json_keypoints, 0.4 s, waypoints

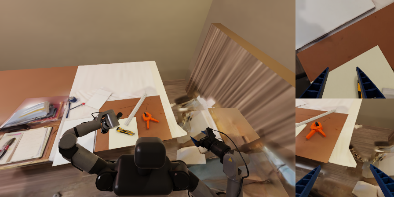R 242 -401 232, 73 33 -59, 42 -91 1, 101. L 334 329 124, 14 43 -89, 95 -31 0, 54. Camera -93 -4 1071, 63 -2 -78, 0 -100 3
{"right": {"points": [154.5, -441.3, 303.2, 216.5, -346.4, 231.1, 267.9, -455.9, 232.5]}, "left": {"points": [317.0, 277.2, 230.6, 369.1, 317.7, 123.7, 298.4, 340.6, 123.8]}}

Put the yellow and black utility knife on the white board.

{"done": true}
